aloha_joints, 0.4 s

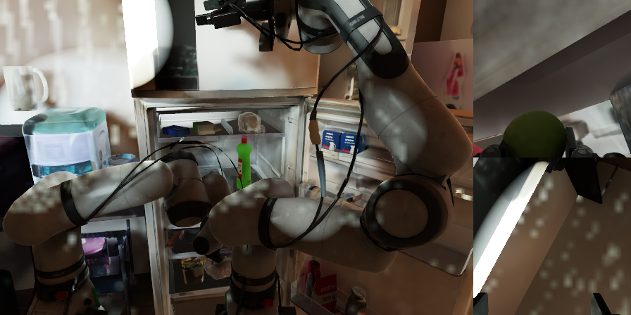R joints 53 -87 -16 -135 30 119 114, 139 -114 922, 16 98 -11, -88 9 -46, 89. L joints 102 -80 -138 -91 137 152 -5, 626 -135 27, 90 -21 -39, 34 89 31, 46. Camera -643 -238 812, 95 4 -30, 5 -100 0
[1.787, -1.392, -2.410, -1.596, 2.394, 2.658, -0.090, 0.52, 0.917, -1.515, -0.278, -2.356, 0.531, 2.078, 1.994, 1.00]

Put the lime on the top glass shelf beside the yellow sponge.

[1.726, -1.327, -2.419, -1.699, 2.309, 2.639, -0.100, 0.07, 0.917, -1.515, -0.278, -2.356, 0.531, 2.078, 1.994, 1.00]
